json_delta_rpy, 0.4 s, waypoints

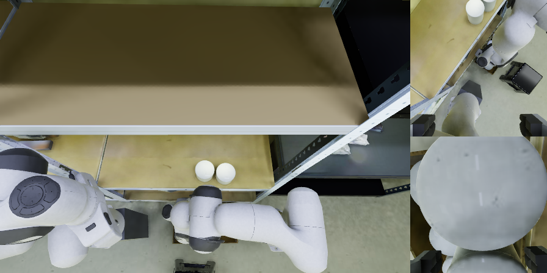R 70 30 -309, -1 -35 -94, 100 -5 1, 78. L 33 224 442, 2 -2 -100, -81 -59 0, 78. Camera -23 -48 1092, 41 0 -91, 2 -100 1

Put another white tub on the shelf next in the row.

{"right": {"position": {"x": 2.7, "y": -2.7, "z": -21.1}, "rotation": {"roll": 0.0, "pitch": -1.2, "yaw": 1.0}}, "left": {"position": {"x": 0.6, "y": 0.2, "z": 0.8}, "rotation": {"roll": 0.0, "pitch": 0.3, "yaw": -0.1}}}
